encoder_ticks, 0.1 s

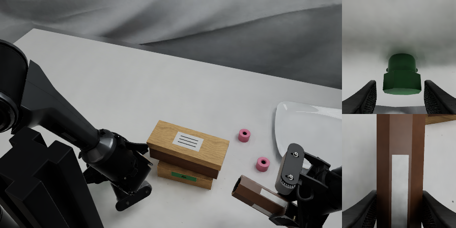R joints 1 78 -35 34 53 -101, 201 -195 116, 6 45 -89, 99 -14 0, 42. L joints -52 112 -42 50 57 29, 232 189 39, 44 55 -71, -79 62 -1, 49. Camera -100 -86 616, 66 23 -72, 32 -95 0
2057,2937,1651,2432,2652,895,42,1451,3323,1568,2613,2697,2381,49

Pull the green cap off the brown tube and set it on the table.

1984,2920,1654,2422,2675,885,31,1453,3261,1555,2591,2735,2430,50
